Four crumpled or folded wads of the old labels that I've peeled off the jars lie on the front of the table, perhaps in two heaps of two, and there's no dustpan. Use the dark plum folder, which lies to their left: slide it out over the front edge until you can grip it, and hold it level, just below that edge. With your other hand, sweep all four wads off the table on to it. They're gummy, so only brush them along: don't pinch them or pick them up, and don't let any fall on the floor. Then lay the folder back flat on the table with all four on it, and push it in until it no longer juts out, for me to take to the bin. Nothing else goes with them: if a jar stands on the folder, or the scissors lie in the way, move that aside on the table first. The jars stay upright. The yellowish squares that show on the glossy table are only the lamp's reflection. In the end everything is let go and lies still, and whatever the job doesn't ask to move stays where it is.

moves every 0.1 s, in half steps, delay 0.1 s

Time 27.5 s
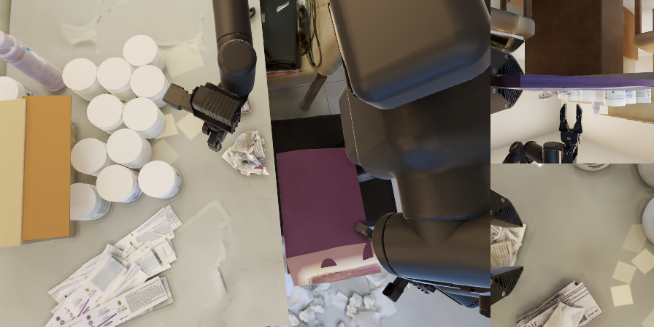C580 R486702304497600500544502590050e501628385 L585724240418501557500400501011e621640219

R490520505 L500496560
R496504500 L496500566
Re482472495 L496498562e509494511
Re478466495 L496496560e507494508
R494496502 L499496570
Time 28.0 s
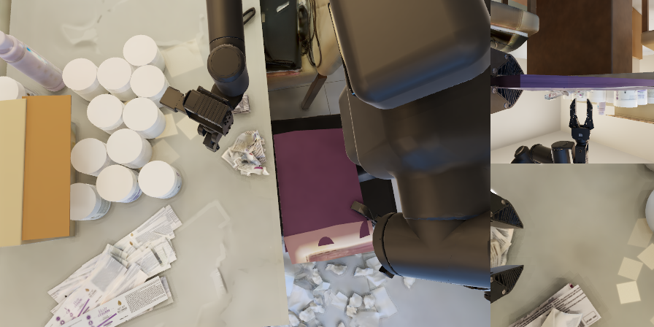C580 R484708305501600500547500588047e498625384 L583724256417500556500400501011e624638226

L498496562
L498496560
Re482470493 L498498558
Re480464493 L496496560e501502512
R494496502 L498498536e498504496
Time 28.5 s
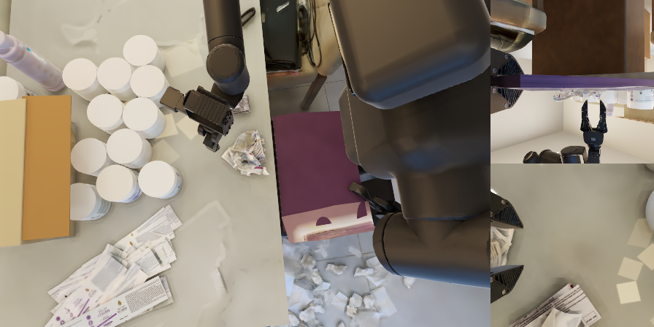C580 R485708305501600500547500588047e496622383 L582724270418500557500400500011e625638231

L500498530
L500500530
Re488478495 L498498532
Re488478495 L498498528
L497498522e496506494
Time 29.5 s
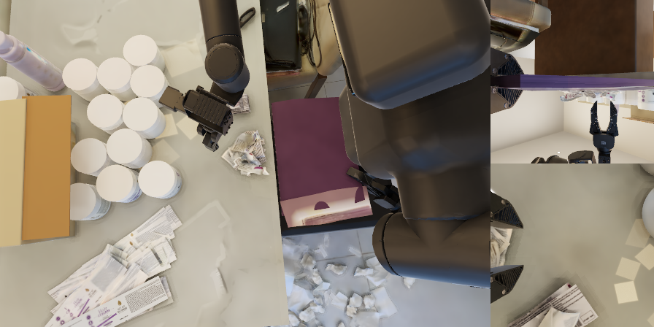C580 R484707305500600500547500588047e494617382 L581724282417500556500400500011e624640232

L500500506
L500500504
L500498504
L500498504
L500498504
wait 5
R500522500
R502546502
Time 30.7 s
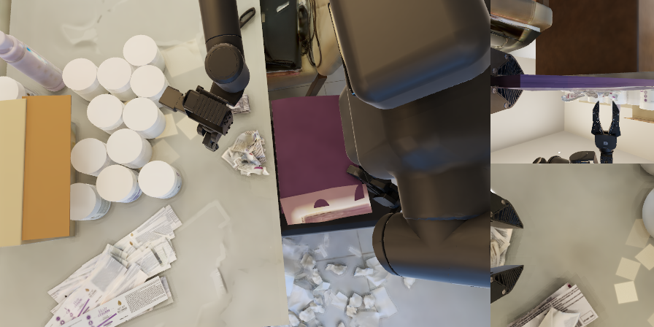C580 R484707305500600500547500588047e494617382 L581723283418500557500400500011e624640233

R504560506
R506560506
R531536490500498498500
R559514476498498496500
R549502477
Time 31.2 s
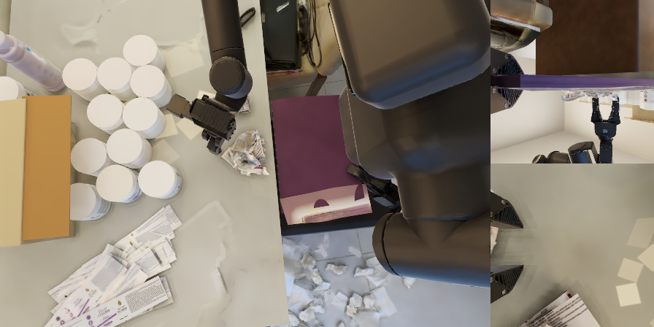C580 R487718304500600499547500588047e495622379 L581723283418500557500400500011e624640233

R549502479500500494500
R556502474500500494500
R551502477498498494500
R551502479495498492500
R560502474495500488500
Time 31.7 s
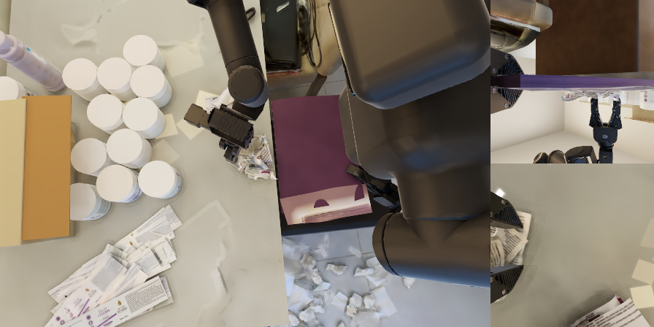C580 R498718298504600497546500589047e495627375 L581723283418500557500400500011e624640233

R551500477495500490500
R550500475495500490500
R558500470495500488500
R550500475495498490500
R549500477495500490500
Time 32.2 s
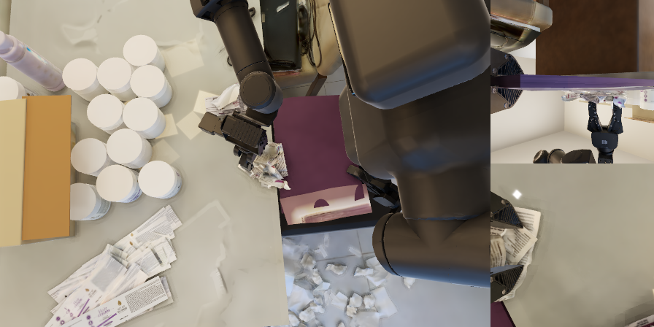C580 R511718291512599493546500589047e497631372 L581723283418500557500400500011e624640233

R558500472495500488500
R551500477495498490500
R553500476495500490500
R562500472495500488500
R553500476495498490500
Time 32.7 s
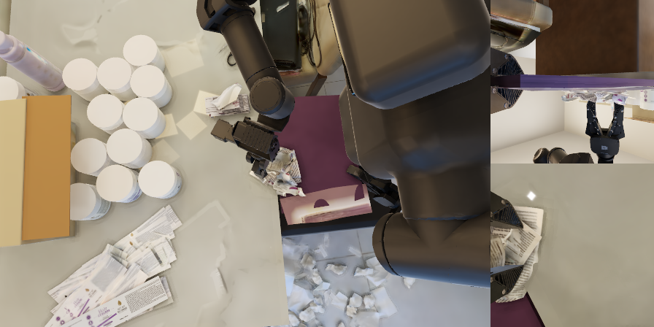C580 R522718285519598489547500588047e499635369 L581723283418500557500400500011e624640233

R551502479495500490500
R560502472495500488500
R553500476497500490500
R547506479497500490500
R550512475495500490500e531536490
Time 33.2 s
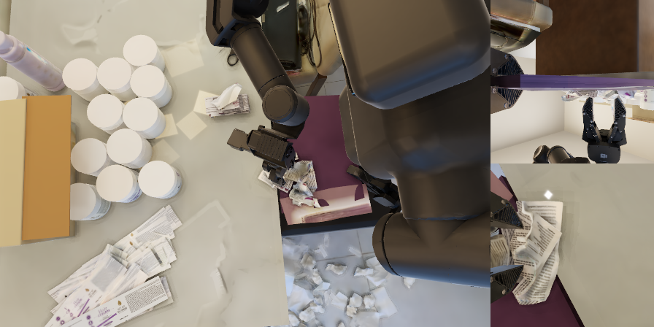C580 R534718279527595486546500589047e501640365 L581723283418500557500400500011e624640233

R529466488495500492500e514516501
R501420508
R458408527500504502500
R443420544502508506500
R444454556504510506500
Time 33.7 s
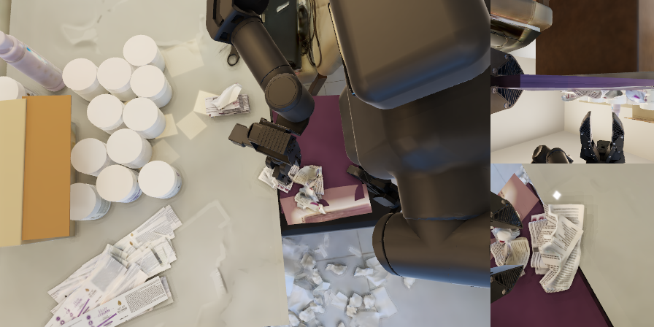C580 R535705281530594485548499588047e502639368 L581723283418500557500400500011e624640233

R448478558502510506500
R452492561504510506500
R450494559504512506500
R450494559504512506500
R452494559504512506500
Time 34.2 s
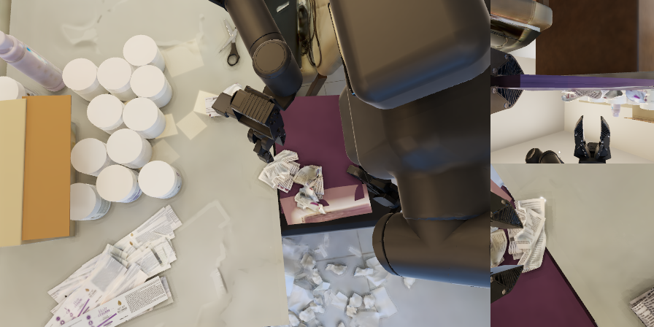C580 R523700295524596485555499583047e502631382 L581723283418500557500400500011e624640233

R452494559504510506500
R450494559504510506500
R450494559504512506500
R450494559504512506505
R450494559505512508505
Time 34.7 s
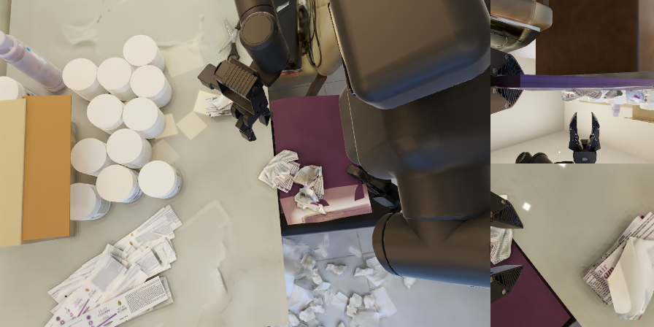C580 R512699310519597487563498578047e507624396 L581723283418500557500400500011e624640233

R450492559505512508500
R452492559504510506500
R450494559504510506500
R448494560504512506500
R450494561506512506500
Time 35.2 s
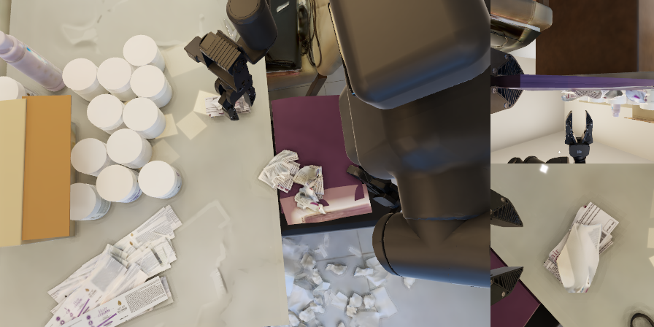C580 R500698324513599489569498572051e513616407 L581723283418500557500400500011e624640233

R448494562507512508500
R450494561504512506500
R450494561504512506500
R448494564504512506500e532488522
R454496555504510506500e527492518
